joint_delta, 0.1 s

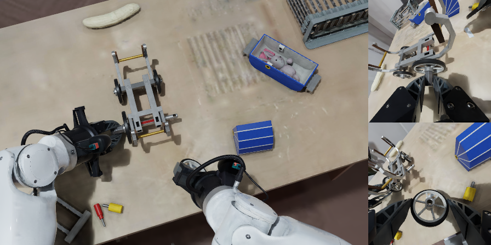R joints -78 -57 41 -116 94 -5 -67, 407 -60 57, 64 13 -76, -42 -77 -48, 75. L joints 60 -71 -70 -64 30 -11 -61, 555 84 44, 35 -64 -68, -89 0 -46, 15. Camera 175 26 1003, 35 -9 -93, -26 -97 0

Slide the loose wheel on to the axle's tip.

R502491561527594500514485 L500500500500500500500485
